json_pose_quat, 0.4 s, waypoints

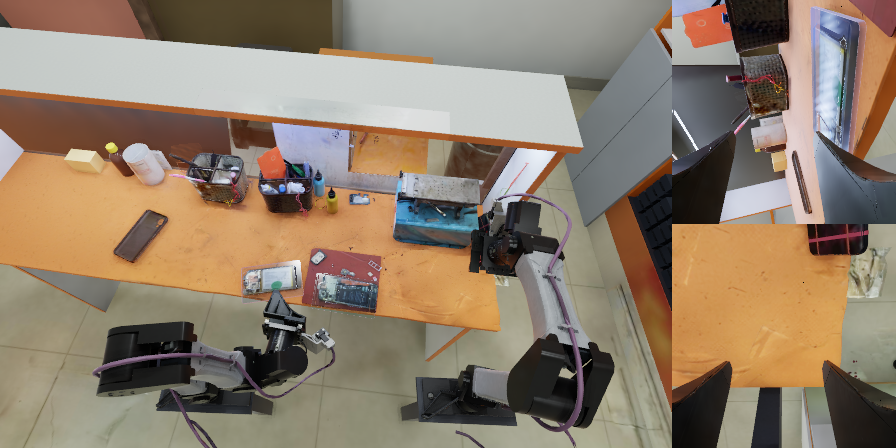R 287 -361 132, 40 -3 -91, -9 -100 0, 64. L 199 155 86, 97 -13 -23, -22 6 -97, 56. Camera -81 -6 955, 51 2 -86, 4 -100 -1
{"right": {"position": [0.287, -0.361, 0.132], "rotation": [0.008, 0.977, -0.044, 0.207], "gripper": 0.064}, "left": {"position": [0.199, 0.155, 0.086], "rotation": [0.418, -0.506, 0.598, -0.460], "gripper": 0.056}}

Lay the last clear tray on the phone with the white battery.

{"right": {"position": [0.287, -0.362, 0.132], "rotation": [0.009, 0.977, -0.045, 0.207]}, "left": {"position": [0.196, 0.147, 0.089], "rotation": [0.406, -0.504, 0.601, -0.469]}}
